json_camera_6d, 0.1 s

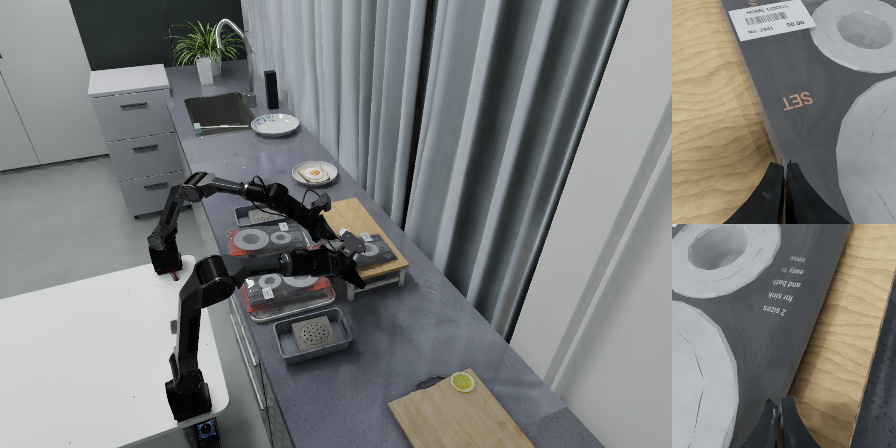R 47 125 1288, 43 15 89, 68 59 -42, 0. L -7 42 1400, 76 55 35, 5 48 -87, 0. Camera 977, 0 -81 -59
{"right": {"position": [0.047, 0.125, 1.288], "rotation": [0.592, -0.792, -0.152, 0.684, 0.593, -0.425], "gripper": 0.000}, "left": {"position": [-0.007, 0.042, 1.400], "rotation": [0.650, -0.682, -0.336, 0.053, 0.482, -0.875], "gripper": 0.000}}

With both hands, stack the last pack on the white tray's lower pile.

{"right": {"position": [0.038, 0.119, 1.297], "rotation": [0.595, -0.791, -0.140, 0.699, 0.595, -0.397], "gripper": 0.000}, "left": {"position": [-0.009, 0.048, 1.384], "rotation": [0.645, -0.679, -0.350, 0.021, 0.473, -0.881], "gripper": 0.000}}
